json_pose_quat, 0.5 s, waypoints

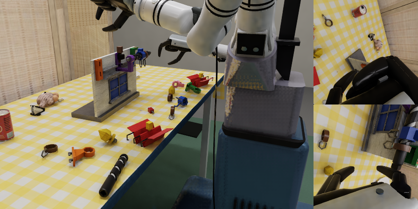R 355 -166 167, 57 29 -77, 73 25 63, 42, tips -7 68 134, -6 131 141, -14 89 85, -32 88 81, -51 93 79. L 364 265 338, 66 -14 -73, 66 -36 66, 31, tips 13 69 134, 15 122 140, 20 86 84, 37 87 77, 55 94 73. Camera -49 878 391, 36 -86 -35, -92 -39 0
{"right": {"position": [0.355, -0.166, 0.167], "rotation": [0.162, 0.536, 0.773, 0.297], "gripper": 0.042, "thumb": [-0.007, 0.068, 0.134], "index": [-0.006, 0.131, 0.141], "middle": [-0.014, 0.089, 0.085], "ring": [-0.032, 0.088, 0.081], "little": [-0.051, 0.093, 0.079]}, "left": {"position": [0.364, 0.265, 0.338], "rotation": [0.257, 0.783, 0.505, 0.258], "gripper": 0.031, "thumb": [0.013, 0.069, 0.134], "index": [0.015, 0.122, 0.140], "middle": [0.020, 0.086, 0.084], "ring": [0.037, 0.087, 0.077], "little": [0.055, 0.094, 0.073]}}

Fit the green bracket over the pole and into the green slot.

{"right": {"position": [0.273, -0.226, 0.083], "rotation": [0.290, 0.522, 0.800, 0.058], "gripper": 0.050, "thumb": [-0.007, 0.069, 0.134]}, "left": {"rotation": [0.257, 0.783, 0.504, 0.258], "gripper": 0.033}}
